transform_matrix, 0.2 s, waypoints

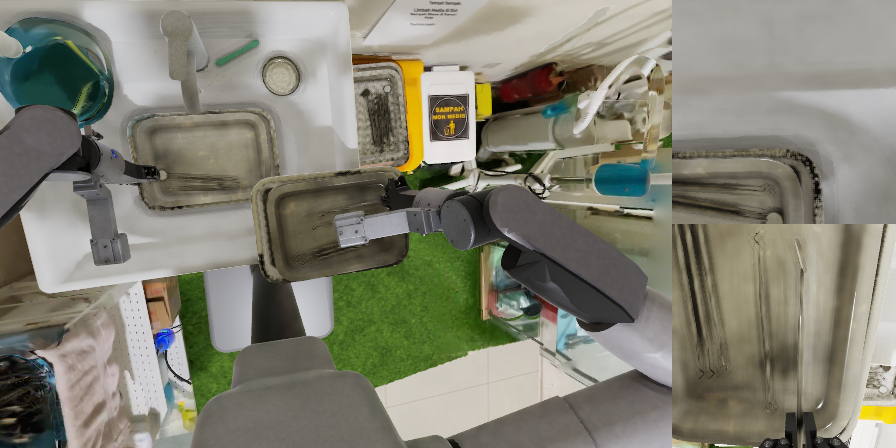R 327 -209 135, -1 5 -100, 99 14 0, 5. L 382 238 -7, -18 -7 -98, -4 100 -6, 29. Camera 397 20 738, -17 -21 -96, -4 -97 22
right matrix: -0.140 0.990 -0.007 0.327 0.989 0.140 0.051 -0.209 0.052 0.000 -0.999 0.135; gripper: 0.005
left matrix: -0.983 -0.042 -0.181 0.382 -0.031 0.997 -0.065 0.238 0.183 -0.059 -0.981 -0.007; gripper: 0.029

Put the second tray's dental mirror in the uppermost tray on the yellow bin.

right matrix: 0.106 0.982 0.156 0.412 0.990 -0.119 0.077 -0.312 0.094 0.146 -0.985 0.155; gripper: 0.000
left matrix: -0.983 -0.044 -0.180 0.383 -0.033 0.997 -0.066 0.238 0.183 -0.059 -0.981 -0.008; gripper: 0.030
